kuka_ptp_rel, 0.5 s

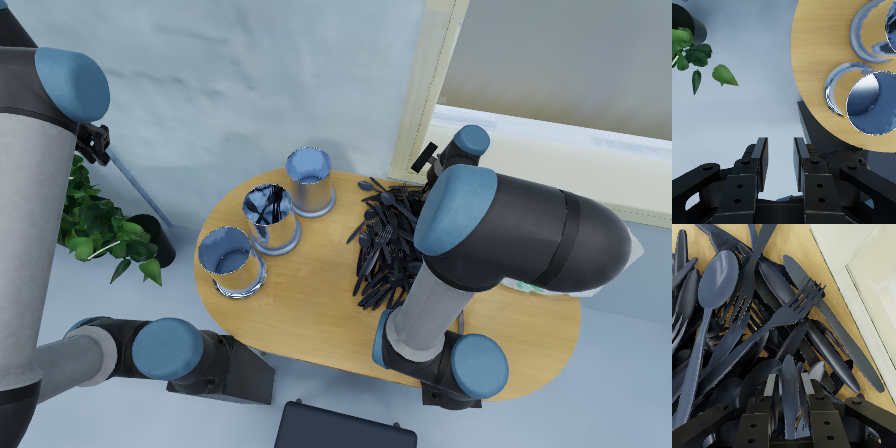R joints -196 -80 127 -140 -79 -73, 489 -264 71, 10 16 -98, 84 -54 0, 16. L joints -181 -113 94 -70 -90 10, 300 439 441, -2 0 -100, -18 -98 0, 20. Camera -109 -30 975, 48 2 -88, 5 -100 1

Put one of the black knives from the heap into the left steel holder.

R: PTP_REL {A1 -0.06, A2 0.30, A3 0.22, A4 -0.76, A5 0.80, A6 -0.02}
R: GRIP(16.0)
